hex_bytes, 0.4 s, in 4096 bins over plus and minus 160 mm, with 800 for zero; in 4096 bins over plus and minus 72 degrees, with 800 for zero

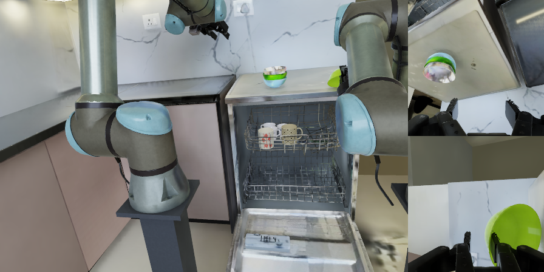R 525 220 1153, 22 -40 89, 10 91 39, 28. L 73 36 1342, 52 64 57, -73 0 68, 66. Camera -329, -4 34 94, 99 12 0

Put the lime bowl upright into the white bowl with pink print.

7FE7ED809800800800FFD8008008008008008003F3
